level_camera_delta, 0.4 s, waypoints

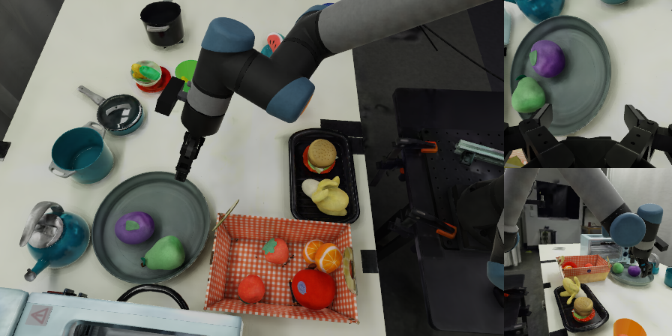R -131 637 337, -35 88 -32, 11 38 92, 85. Camera 750, 1 89 46, 100 -1 0

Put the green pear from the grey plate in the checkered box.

R482517355505456500501
